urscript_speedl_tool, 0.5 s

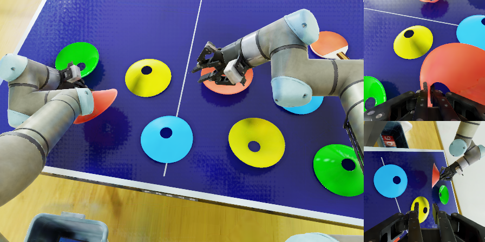R 32 697 518, -69 71 16, -61 -69 40, 30. L -353 911 600, 39 87 30, 27 20 -94, 7. Camera 1023, -2 88 47, 100 3 0

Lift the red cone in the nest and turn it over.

speedl(in_tool([0.000, 0.000, 0.000, 0.00, 0.00, 0.00]), a=5) # right
rq_move(169) # right
speedl(in_tool([0.041, -0.006, -0.031, -0.29, 0.07, -0.66]), a=5) # left
rq_move(255) # left
